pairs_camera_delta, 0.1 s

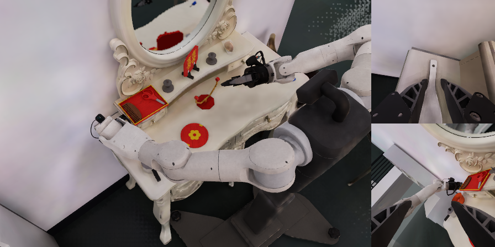R 167 -150 1203, -93 25 -26, -28 -3 96, 74. L -321 19 1389, -21 -7 97, 66 -74 9, 25. Camera 1357, 0 -52 -85

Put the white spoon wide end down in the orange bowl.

R: position x=+0 y=+0 z=+0 grip=+1 | L: position x=-1 y=+2 z=+5 rotation rx=-0.2 ry=-0.1 rz=+0.0
